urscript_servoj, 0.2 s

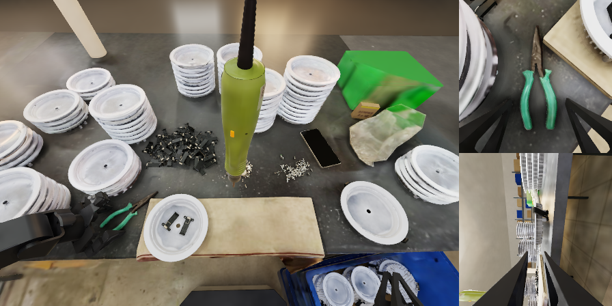R joints 33 17 -12 -113 -111 8 -8, 289 -365 37, 98 -21 0, 0 0 -100, 25. L joints 71 -67 -100 85 70 -25 -30, 436 358 17, 32 -36 -88, -75 -66 0, 88. Camera 329 35 539, 54 -2 -84, -2 -100 1
servoj([0.5787, 0.3007, -0.2082, -1.9650, -1.9321, 0.1459, -0.1377]) # right
rq_move(191) # right
servoj([1.2460, -1.1780, -1.7522, 1.4880, 1.2229, -0.4380, -0.5266]) # left
rq_move(31) # left

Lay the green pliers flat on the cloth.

rq_move(190) # right
servoj([1.2434, -1.1618, -1.7539, 1.4812, 1.2211, -0.4396, -0.5239]) # left
